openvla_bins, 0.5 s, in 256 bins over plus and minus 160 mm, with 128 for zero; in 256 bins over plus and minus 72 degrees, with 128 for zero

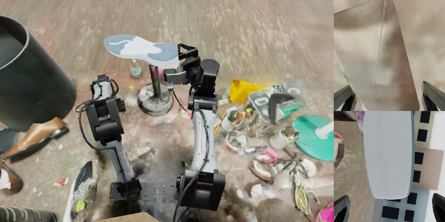R 56 -201 725, -38 -75 53, -15 -52 -84, 97. L -271 19 1015, -2 51 86, 95 -27 17, 77. Camera 916, 2 -49 -87

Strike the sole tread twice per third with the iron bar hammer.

154 143 117 128 128 128 255 129 112 100 128 128 128 208
